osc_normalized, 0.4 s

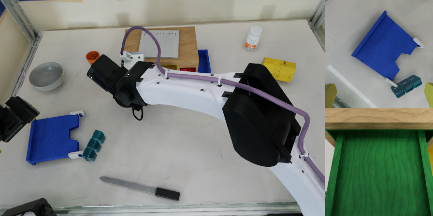R 392 112 79, 71 1 -71, 0 -100 0, 79. L 188 367 180, 39 15 -91, 72 -66 20, 92. Camera -41 14 619, 54 4 -84, -1 -100 -5

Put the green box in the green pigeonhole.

[0.065, 0.001, -0.003, 0.000, 0.000, 0.000, 0.18, 0.000, 0.000, 0.000, 0.000, 0.000, 0.000, -0.99]
